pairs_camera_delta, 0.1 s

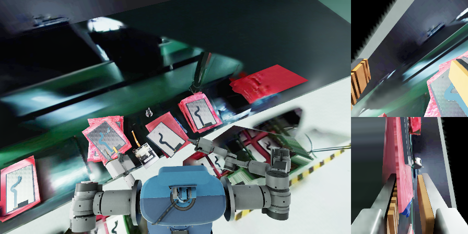R 94 160 1271, -93 -31 22, -2 -54 -84, 11. L -358 183 1031, -61 -75 24, 49 -12 86, 58. Camera 1202, -1 -49 -87

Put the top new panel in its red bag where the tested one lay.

R: position x=+29 y=+9 z=-5 rotation rx=+0.4 ry=-0.1 rz=-0.1 grip=-2 | L: position x=+0 y=+0 z=+0 rotation rx=+0.0 ry=+0.1 rz=+0.0 grip=-1
